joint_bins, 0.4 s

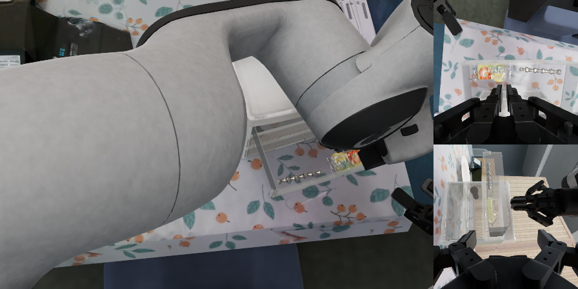R joints -34 35 -39 -145 66 60 42, 266 -394 165, 67 73 14, -9 -11 99, 85. L joints -37 19 -22 -107 8 123 56, 337 -274 217, -1 0 -100, -28 96 1, 8. Camera 109 -60 858, 34 -1 -94, -4 -100 0

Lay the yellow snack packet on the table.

128 128 128 128 128 128 128 255 127 131 128 129 129 130 126 24
